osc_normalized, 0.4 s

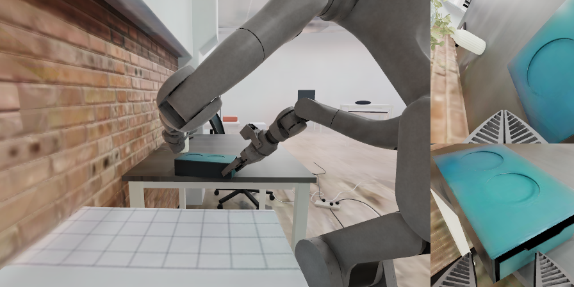R 454 186 32, 66 37 -65, 48 -88 0, 72. L 602 392 100, 86 -11 -50, -50 -42 -76, 0. Camera -512 556 336, 94 -29 -18, -30 -95 0

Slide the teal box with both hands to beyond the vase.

[-0.001, -0.003, 0.003, -0.027, 0.028, -0.003, -0.20, -0.008, 0.176, -0.207, 0.123, -0.024, -0.213, 1.00]
